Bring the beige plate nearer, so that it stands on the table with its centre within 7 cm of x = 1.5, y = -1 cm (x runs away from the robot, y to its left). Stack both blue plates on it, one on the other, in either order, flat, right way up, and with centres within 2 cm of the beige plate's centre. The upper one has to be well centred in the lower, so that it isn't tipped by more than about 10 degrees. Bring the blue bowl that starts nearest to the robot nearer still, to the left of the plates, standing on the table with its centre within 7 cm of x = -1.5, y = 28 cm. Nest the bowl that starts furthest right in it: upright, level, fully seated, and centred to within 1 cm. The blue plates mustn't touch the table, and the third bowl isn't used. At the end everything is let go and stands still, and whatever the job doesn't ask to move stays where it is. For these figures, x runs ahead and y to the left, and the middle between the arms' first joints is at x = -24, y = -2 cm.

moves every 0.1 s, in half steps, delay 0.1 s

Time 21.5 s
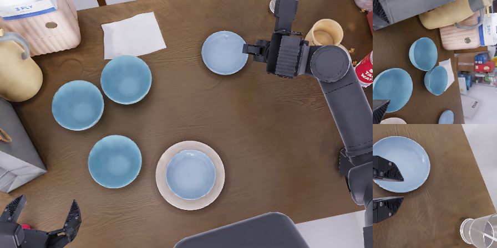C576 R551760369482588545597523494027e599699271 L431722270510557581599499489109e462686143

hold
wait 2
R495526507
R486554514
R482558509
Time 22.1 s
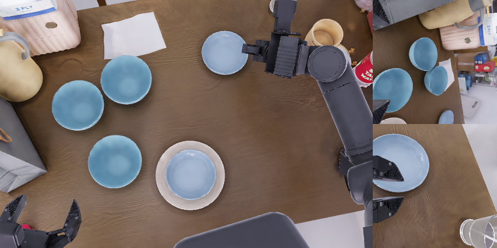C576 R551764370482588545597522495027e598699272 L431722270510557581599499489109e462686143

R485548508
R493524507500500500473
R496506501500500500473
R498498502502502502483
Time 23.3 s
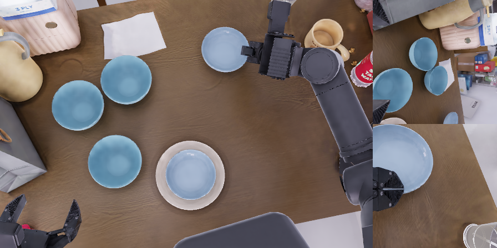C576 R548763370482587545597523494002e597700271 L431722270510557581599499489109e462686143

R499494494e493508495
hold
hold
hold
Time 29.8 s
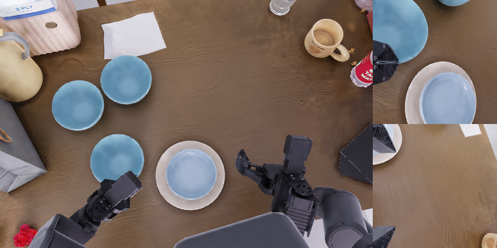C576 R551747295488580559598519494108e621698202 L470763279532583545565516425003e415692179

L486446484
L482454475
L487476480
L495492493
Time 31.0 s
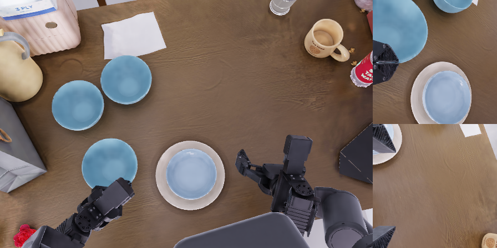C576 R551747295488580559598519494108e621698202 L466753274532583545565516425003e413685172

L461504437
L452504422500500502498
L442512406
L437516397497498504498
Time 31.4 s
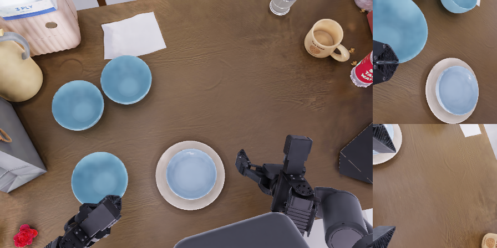C576 R551747295488580559598519494108e621698202 L460752263532582547564518425003e416673158

L447536415
L461552437
L479546468
L490538486
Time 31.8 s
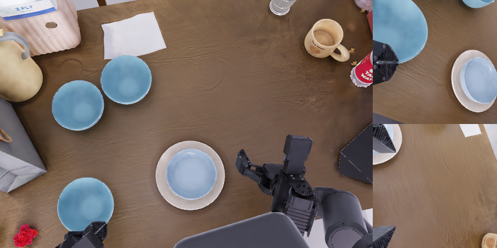C576 R551747295488580559598519494108e621698202 L451758249531583546564518425003e423661146

L500522498
L500512500
L500504502500500500521
L500504502500500500521
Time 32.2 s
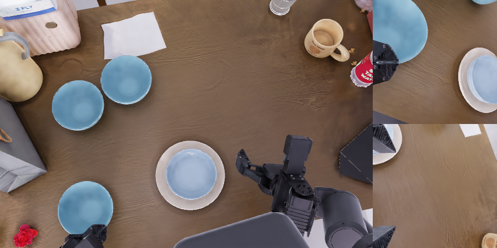C576 R551747295488580559598519494108e621698202 L450762248531583546564518425003e422662147

L500502500500500500516
L498502498500498500506
hold
hold
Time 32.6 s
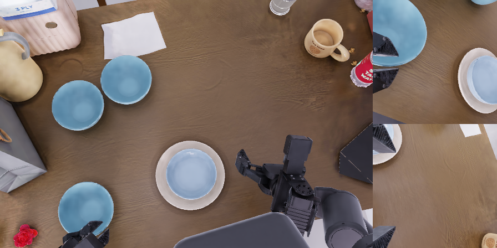C576 R551747295488580559598519494108e621698202 L450762248531583546564518425022e422662147

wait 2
L500480498
L503458496
L508440513
L511434530
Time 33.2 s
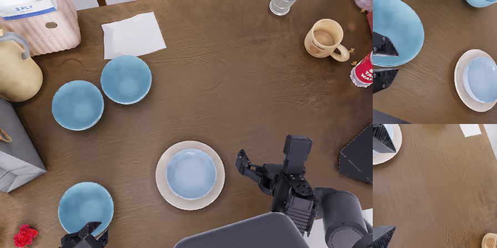C576 R551747295488580559598519494108e621698202 L451758248531583546564518426022e424660145

L522454578502502500506
L528480616502502500506
L535488635504502501505
L535492639
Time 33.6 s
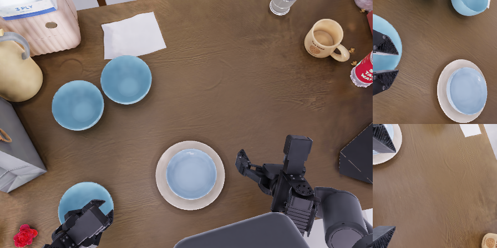C576 R551747295488580559598519494108e621698202 L454751260530584545565516426026e416669155

L535494641504504501500
L533494641
L532492643
L535492641502502498500
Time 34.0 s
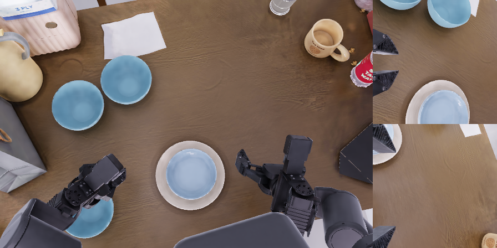C576 R551747295488580559598519494108e621698202 L461752286530584545565516426028e408688186

L535494639
L531496636
L529498622
L525498611
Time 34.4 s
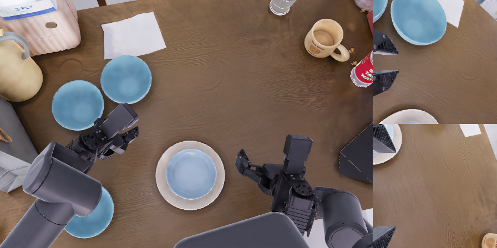C576 R551747295488580559598519494108e621698202 L468752313532584545564516425028e414697215

L521498586
L514496565
L507498533
L502498512
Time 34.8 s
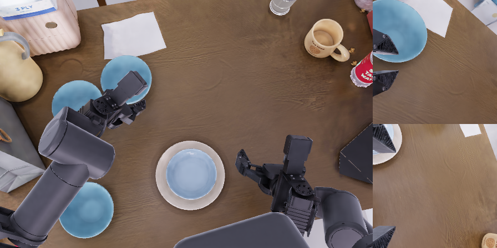C576 R551747295488580559598519494108e621698202 L473752331532583545564516425028e421698231

hold
hold
hold
L507526509
L511552518
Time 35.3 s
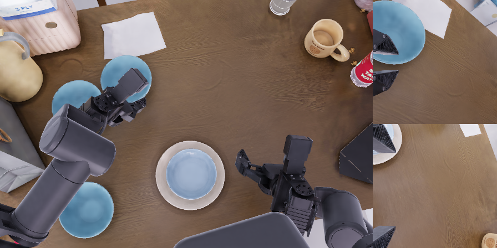C576 R551747295488580559598519494108e621698202 L473752334531583546564517425028e422698233

L512558514
L506552511
L503528507498498500472
L500512498496498499472
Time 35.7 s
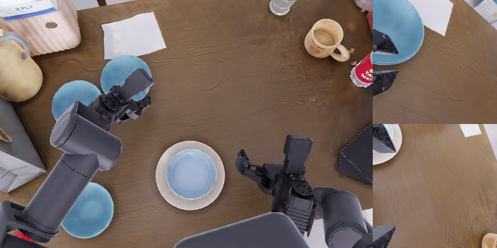C576 R551747295488580559598519494108e621698202 L475761337532583546564517425028e425700234

L498502498498500500482
hold
hold
hold
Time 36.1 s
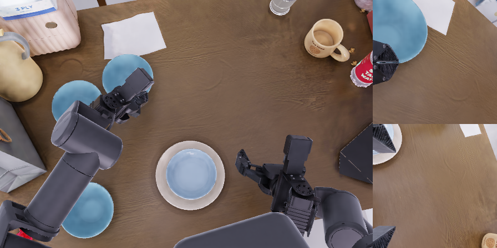C576 R551747295488580559598519494108e621698202 L475762337532584545564516425003e426700234

L499476494
L498450490
L495440483
L490442476
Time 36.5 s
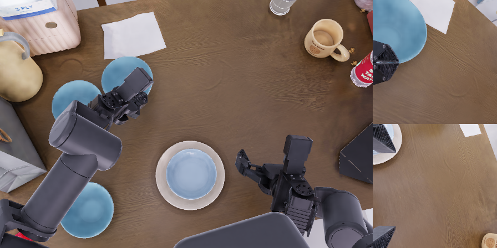C576 R551747295488580559598519494108e621698202 L475759335532584543564514425003e425699234

L493468483
L499488496
hold
hold
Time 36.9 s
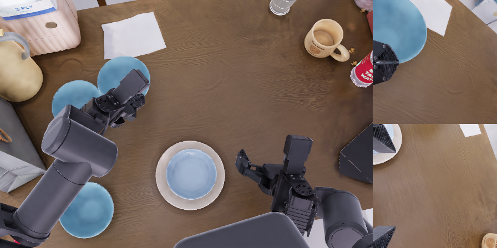C576 R551747295488580559598519494108e621698202 L474752332532584544564515425003e421698232

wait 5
L493482481
L488464460
L481452430502500500499
L476450405
L470464384502500500499
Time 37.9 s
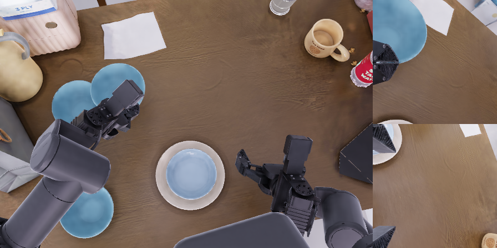C576 R551747295488580559598519494108e621698202 L471744321531584545565516425003e417696224

L467478373504500501499
L466494365
L467502363
L465506361500500500499
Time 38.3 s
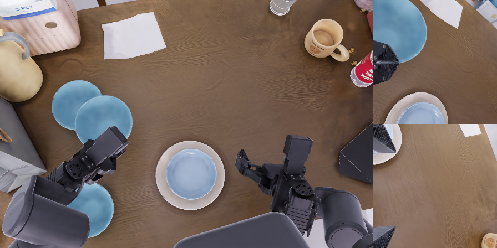C576 R551747295488580559598519494108e621698202 L464739296531582547565518426003e410692198

L463508359
L460510354498500502499e543388304
L459512346e578366302
L457536346495498503499e600360325
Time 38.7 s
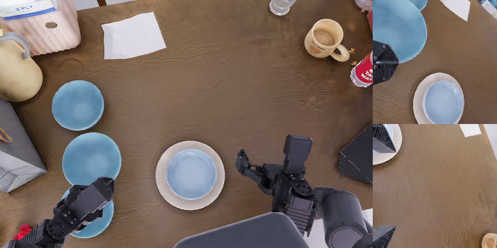C576 R551747295488580559598519494108e621698202 L458738272532581550564520426003e415677164

L457560349495498503499e602366368
L470582396494496501499
L482590445494498501499
L499568478
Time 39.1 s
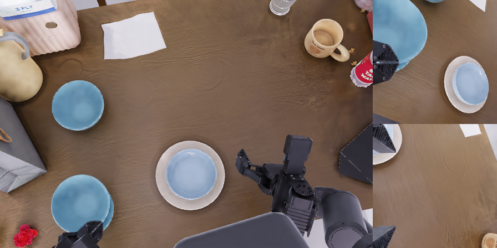C576 R551747295488580559598519494108e621698202 L451750249530582549564521426003e429658142

L503546492
L504524501
L502512500
L502504500500500498514
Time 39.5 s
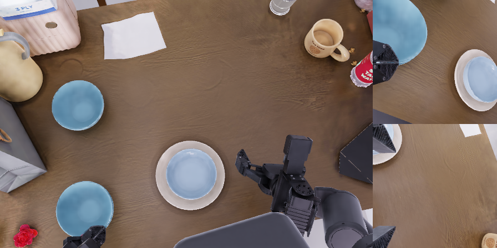C576 R551747295488580559598519494108e621698202 L450758247530582548564520426003e427660143

L502502500500500500513
L502502500500500500510
hold
hold
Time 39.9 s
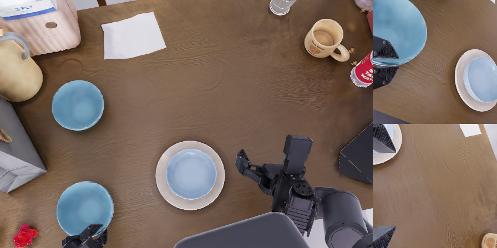C576 R551747295488580559598519494108e621698202 L450759247530582548564520426014e427660143

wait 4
L500478498
L503456496
L497440495505500495500
L493434495510502489500
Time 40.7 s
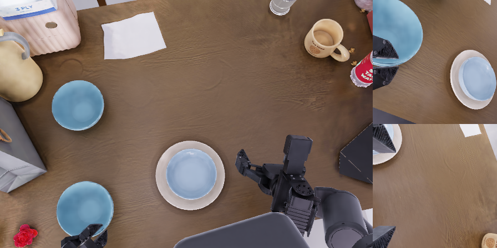C576 R551747295488579559598519494108e621698202 L452753247532581549564520426014e429657142

L471434493512502490540
L457436493512502490540
L453454493507502493540
L458468495505502495540
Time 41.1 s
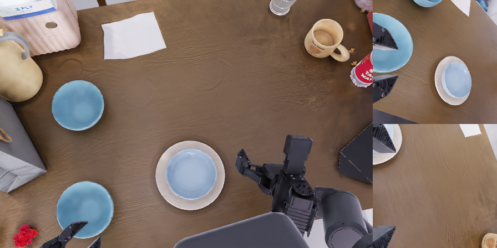C576 R551747295488579559598519494108e621698202 L448739247541573555564520426049e435651137

L476484498504500499540
L488496498502498502540
L498500500500500500528
L498500500500500500516
